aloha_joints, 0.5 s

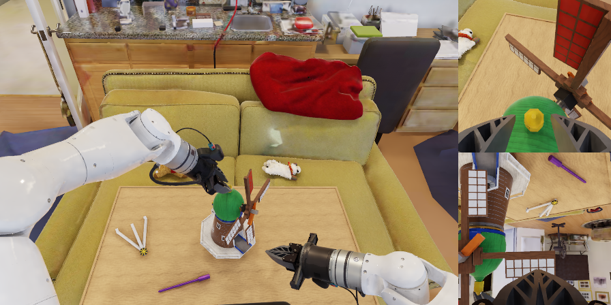R joints -12 14 -15 -132 -117 -2 -25, 352 -122 283, 48 77 -43, -85 53 0, 0. L joints -31 -65 48 -75 -93 15 -46, 539 -11 324, 13 -63 -76, -98 -21 0, 29. Camera -36 18 979, 73 -5 -68, -5 -100 2
[-0.548, -1.133, 0.831, -1.307, -1.626, 0.265, -0.800, 0.34, -0.211, 0.238, -0.259, -2.312, -2.048, -0.039, -0.430, 0.00]

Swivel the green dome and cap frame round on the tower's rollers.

[-0.513, -1.157, 0.824, -1.295, -1.636, 0.257, -0.772, 0.34, -0.211, 0.238, -0.259, -2.311, -2.048, -0.039, -0.430, 0.00]
